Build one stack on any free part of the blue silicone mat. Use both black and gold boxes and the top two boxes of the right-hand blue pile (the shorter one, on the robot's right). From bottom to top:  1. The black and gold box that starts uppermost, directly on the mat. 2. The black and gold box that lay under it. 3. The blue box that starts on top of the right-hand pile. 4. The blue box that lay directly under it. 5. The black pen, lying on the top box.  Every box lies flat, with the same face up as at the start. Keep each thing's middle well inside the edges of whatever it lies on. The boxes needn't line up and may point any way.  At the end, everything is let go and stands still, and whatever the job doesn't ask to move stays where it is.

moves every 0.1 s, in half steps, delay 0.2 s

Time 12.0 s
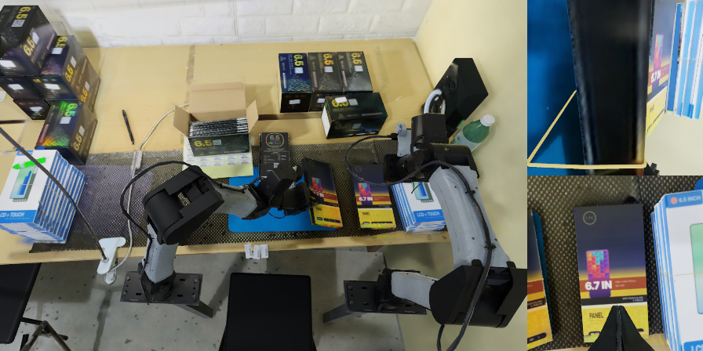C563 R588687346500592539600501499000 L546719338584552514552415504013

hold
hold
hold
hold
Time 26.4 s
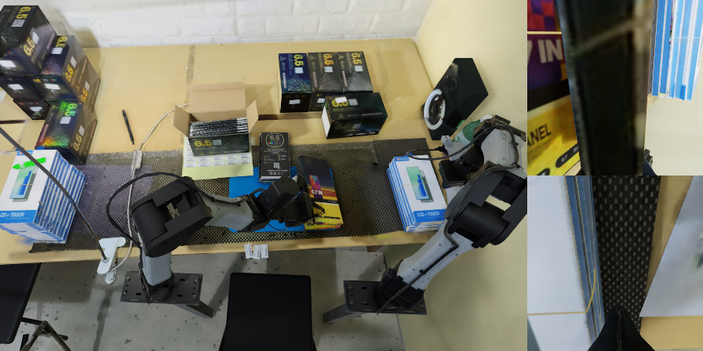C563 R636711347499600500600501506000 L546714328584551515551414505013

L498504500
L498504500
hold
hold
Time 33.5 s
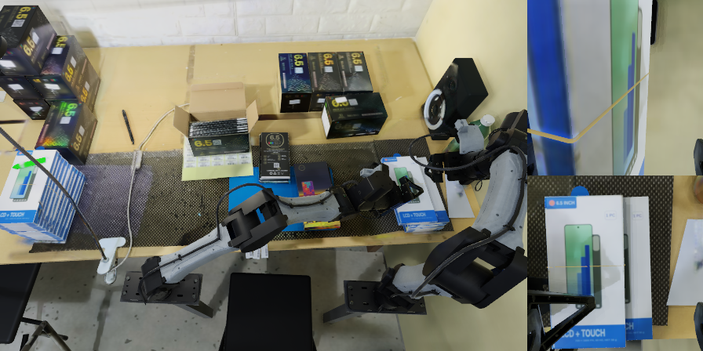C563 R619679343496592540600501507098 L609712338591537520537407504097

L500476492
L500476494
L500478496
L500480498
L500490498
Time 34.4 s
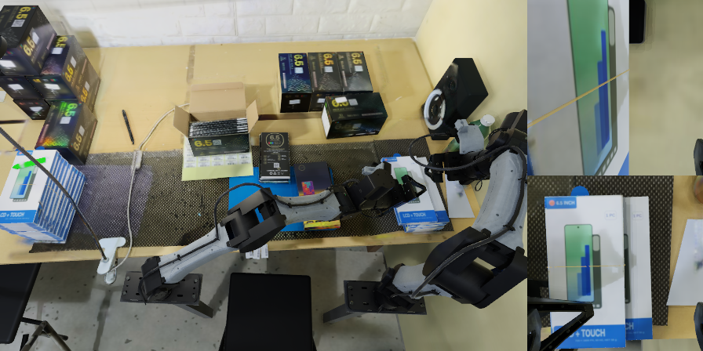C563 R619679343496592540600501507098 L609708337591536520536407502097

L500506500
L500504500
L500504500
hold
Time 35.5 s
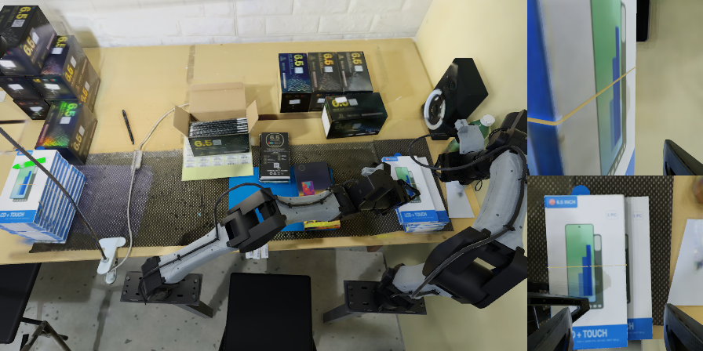C563 R619679343496592540600501507039 L608711337591538519538407503039

R500500500500500500471 L496470500500500496471
R500500500500500500487 L492482500500500500483
L490506500498500506491
L494496500500500502491
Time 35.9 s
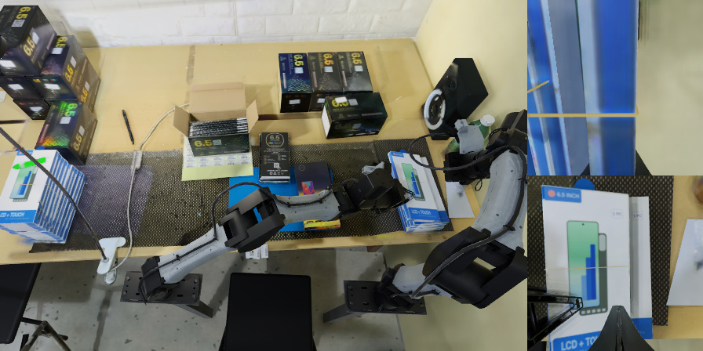C563 R619679343496592540600501507000 L608707337591536519536407502010

L494494500500500502491
L494486500
L492476502
L486448501
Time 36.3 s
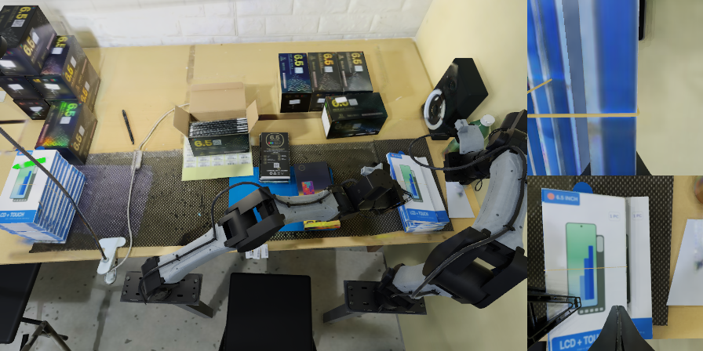C563 R619679343496592540600501507000 L608707337591536519536407502010

L482422501
L468400502
L458384506502498496491
L431400509502498496491
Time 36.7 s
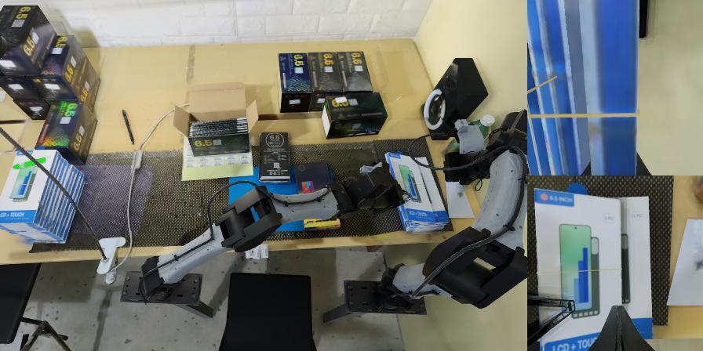C563 R619679343496592540600501507000 L604702335590540518540409504009

L413422512502498498491
L383456520502496502491
L368474529504496502491
L360478529504496500491
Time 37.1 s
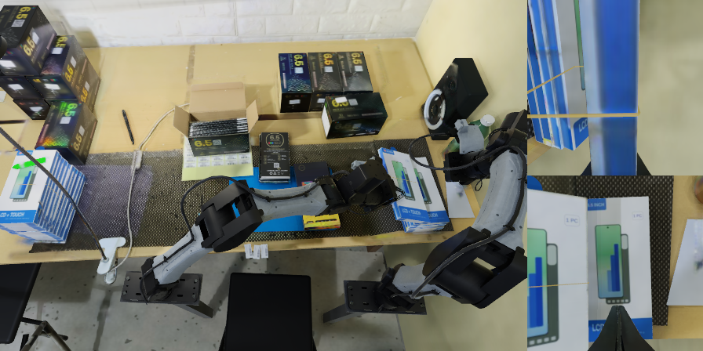C563 R619679343496592540600501507000 L591695333588545517545411505009

L364468527506496496491
R506510502496500500500 L373458524508498492491
R512518503492500500500 L379456522510500491491
R532546508480500499500 L395462521510502491491
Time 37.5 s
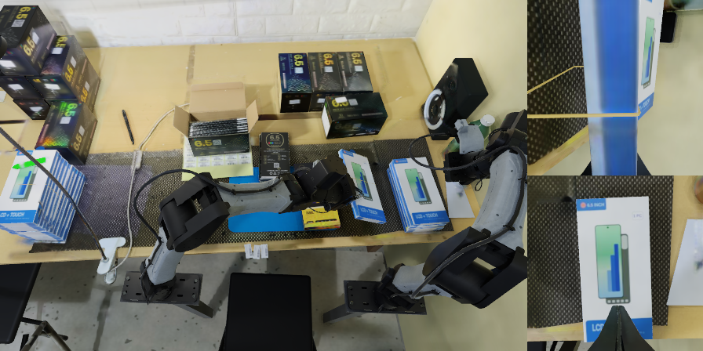C563 R619679343496592540600501507000 L564699335582554518554416510009

R550574510468500498500 L409474521510502493491
R573606516454500496500 L437498517510502493491
R591616521448498491500 L459520512508502492492
R591608523453496488500 L485534511508502490492
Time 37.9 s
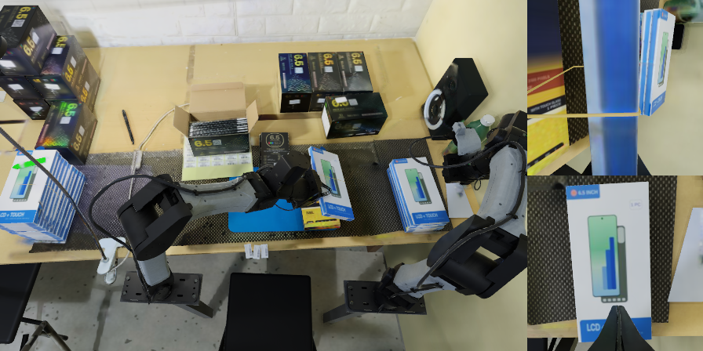C563 R625692344493597523600505506000 L544701337580556519555417510009

R583604518457496488500 L501534514509502488492
R558588511471496489500 L513528519511502487492
R540576510483496489500 L517534523509500488492
R526556509493496490500 L513536521506500490492
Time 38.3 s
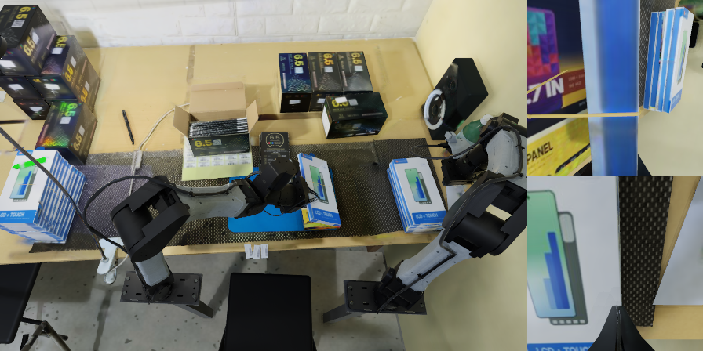C563 R633707346494600503600506506000 L542706336581555519555417508009

R516550509496496492500 L511530521506500492492
R510542506494496496500 L509514518504498492492
R510532506496496498500 L507508516502498494492
R510526506 L505506516
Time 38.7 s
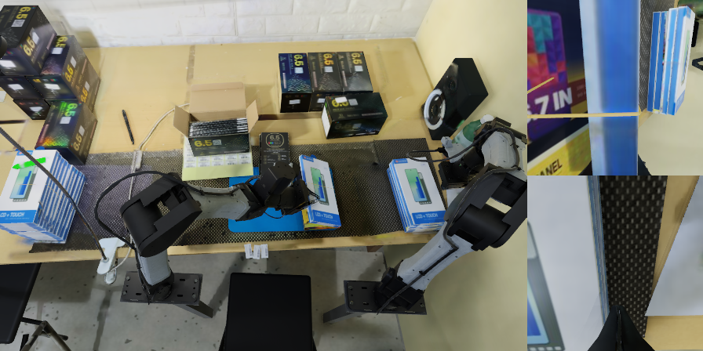C563 R635712346497600502600503506000 L543710336582553519553416506009

R508524504 L505506516
R506524504494496498500 L507506514
R504524504494498498500 L505506516
R504522502494498500500 L505506516
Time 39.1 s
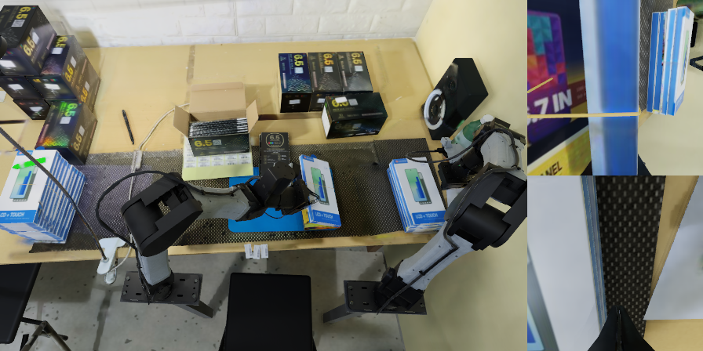C563 R636712347498600502600502506000 L543710336582553519553416506009

R504514502 L505506514
R502506502 L506504508
R502500502 L504502504
R500496502
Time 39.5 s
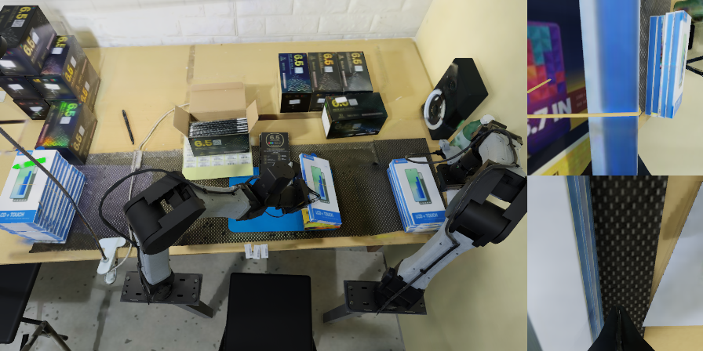C563 R636716347498600499600503506000 L543711338583551520551414506009

hold
R500496502
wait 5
R498496502502500500540 L500500502500500500540
R498498502500500500540 L500500502500500500540
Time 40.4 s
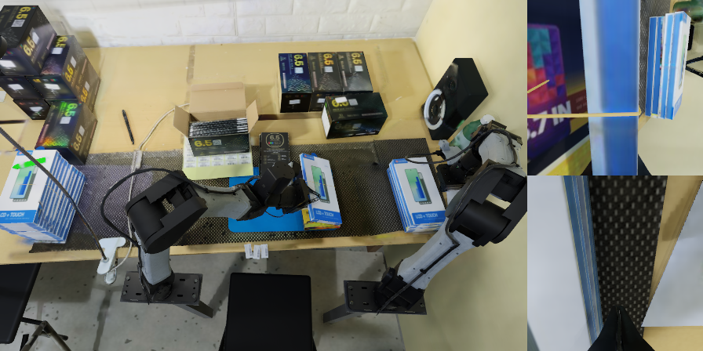C563 R637716347498600499600502506008 L544711338583551520551414505015

R498498502500500500540 L500500500500500500540
R496498502500500500540 L500500500500500500536
R496498502502500500540 L500498498500500500529
R496498502502500500532 L500500498500500500512
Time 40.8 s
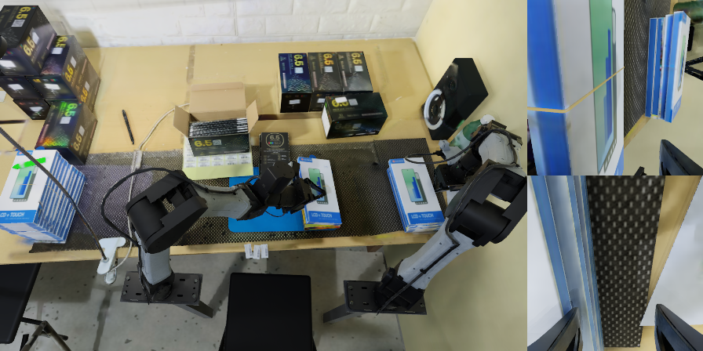C563 R637716346499600499600502507067 L543711338583551520551414506071

R496498500502500500516
R496498500500500500506
R496498500 L488492495
R496498500 L476486493
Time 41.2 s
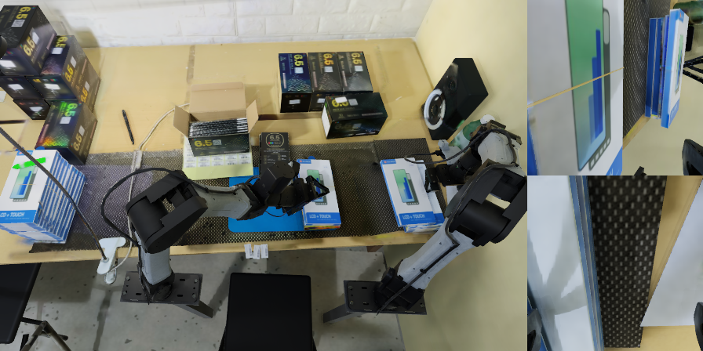C563 R637716347499600499600501507098 L544711338583551520551414506083

R500486498 L455472488
R504476498 L433460481
R508442498504502500500 L439434479
R512412497 L457418480
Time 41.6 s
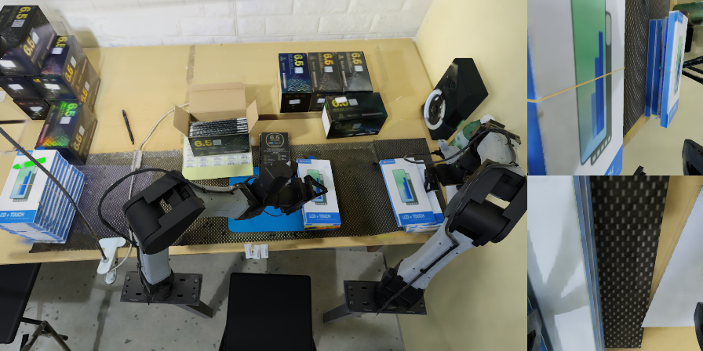C563 R636715347499600499600501507098 L540709338583551521551414507083

R493380490520502501500 L499426476500506500500
R467360478534502504500 L529438475500506502500
R444354467544502508500 L582458470500504496500
R432362467550502510500 L620476462498502494500
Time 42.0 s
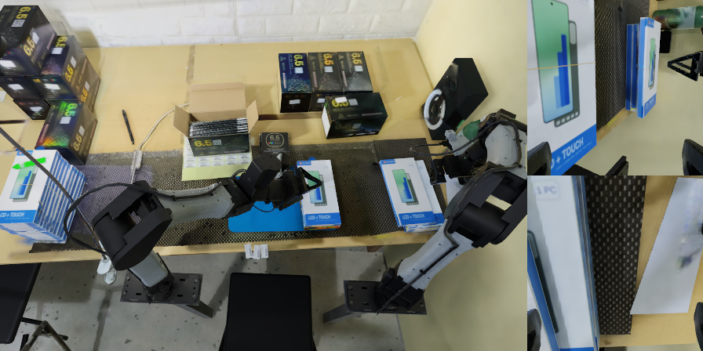C563 R637701349501600507600498507098 L538695338585547522547412505083

R433402471543502514500 L650500463496500492500
R439432477535502516500 L661508474499494488500
R459460486525502515500 L659506494503488486500
R470472493517502513500 L654502504505488484500
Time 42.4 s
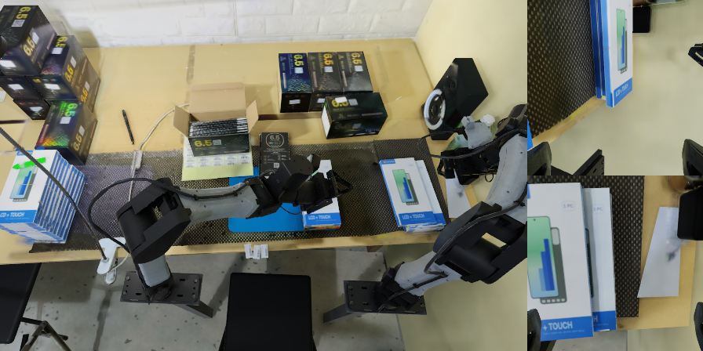C563 R628680345502595533600496507098 L562693330589544514544410504083

R482488493511504513500 L627510516505486486500
R488496493507504510500 L603522521504488490500
R492498494506506508500 L565528521504488496500
R494498494504506508500 L543524516504490498500
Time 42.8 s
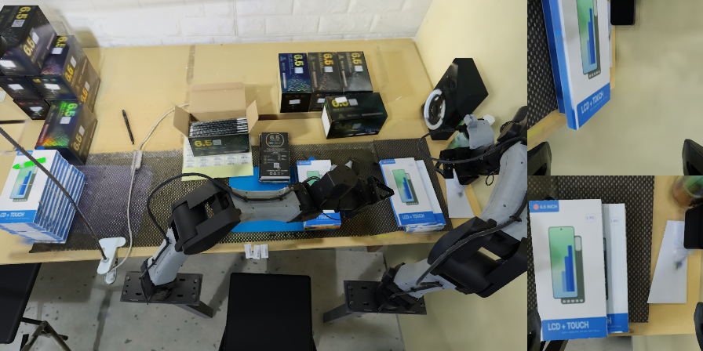C563 R625677345499592538600498508098 L585695330592537516537407503083

R494498494504506506500 L522512509504492500500
R494498494504504506500 L512504505504492500500
R496498496504504506500 L506504502504494500500
R498498498 L504508500502494500500
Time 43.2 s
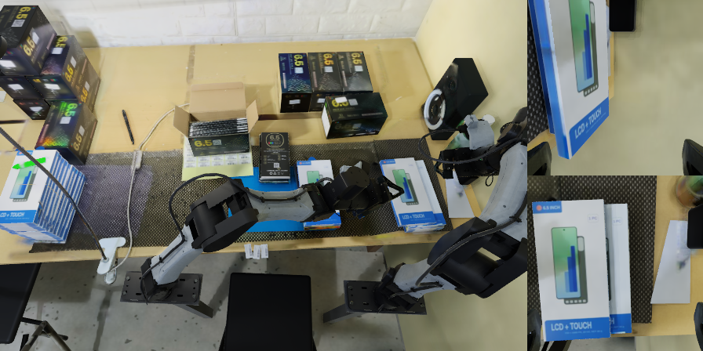C563 R625677344498592539600500507098 L590697332592536518536407503083

L504510500502494502500
L504510500502494502500
L504508500
L502506500
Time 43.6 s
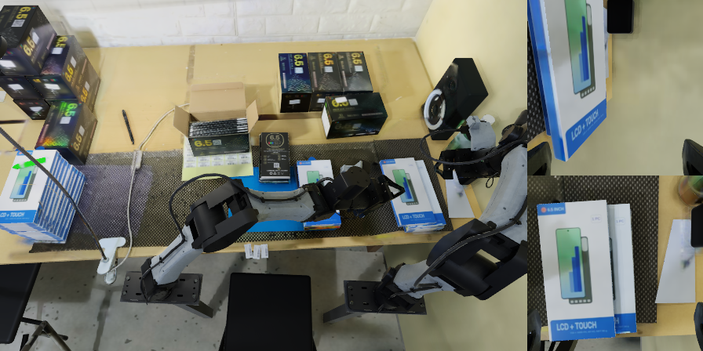C563 R624677344496592540600502505098 L590697332591536519536407504083

hold
hold
hold
hold
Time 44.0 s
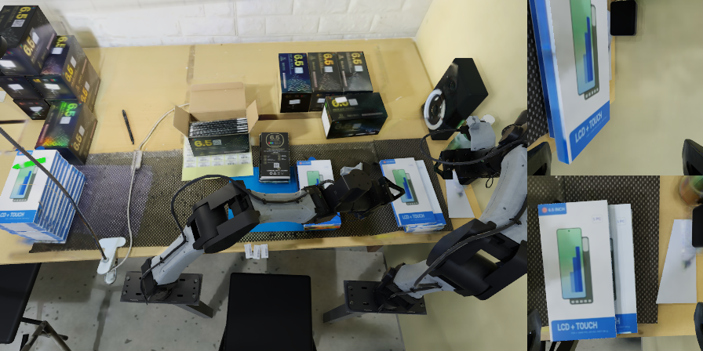C563 R624677344496592540600502505098 L591698332591537521537407504083

hold
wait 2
L502510502500500498515
L506518502500500498515
L514542507500502500508
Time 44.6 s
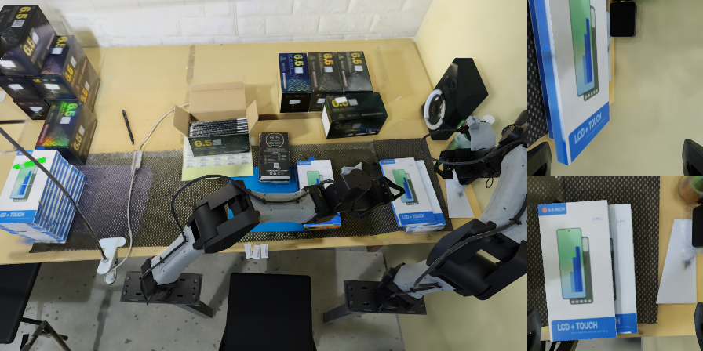C563 R624677344496592540600502505098 L591698332591536521537407503090

L520562509
L524574509
L525578511
L529562511
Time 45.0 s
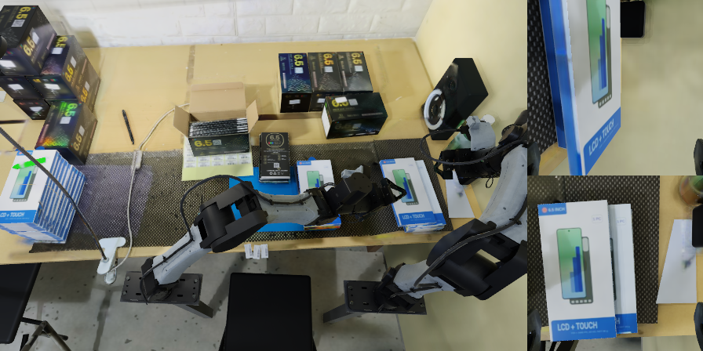C563 R624677344496592540600502505098 L594709333590538521538408504097

L533544512
L537516512502502494500
L540500510502502494500
L536502508
